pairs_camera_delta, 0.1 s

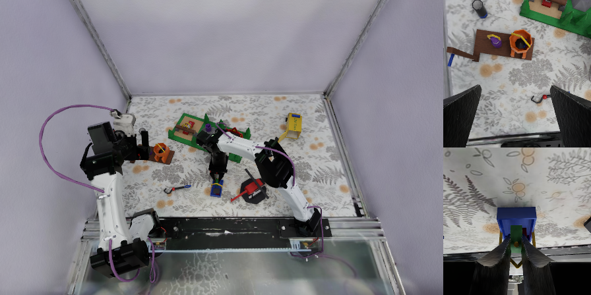R -18 144 987, 0 63 77, 98 14 -12, 14. L -315 3 820, 7 -32 94, 100 6 -6, 88. Camera 965, -2 -51 -86

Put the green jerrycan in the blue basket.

R: position x=+0 y=-2 z=-3 rotation rx=+1.2 ry=+0.3 rz=+0.4 grip=-14 | L: position x=+0 y=+0 z=+0 rotation rx=+0.0 ry=+0.0 rz=+0.1 grip=+1
